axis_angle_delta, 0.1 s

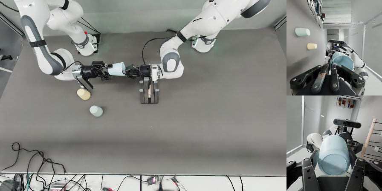R 423 -160 323, 1 100 9, 17 9 -98, 63. L 419 -123 292, 1 -100 0, 1 0 100, 4. Camera 802 33 940, -34 -4 -94, 0 100 -4

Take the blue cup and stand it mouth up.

right position: -0.3 0.1 0.1; rotation: 0.36 -0.46 0.81 0.5; gripper: 2.3
left position: -0.1 -0.1 0.2; rotation: 0.51 0.16 -0.85 0.6; gripper: 0.0
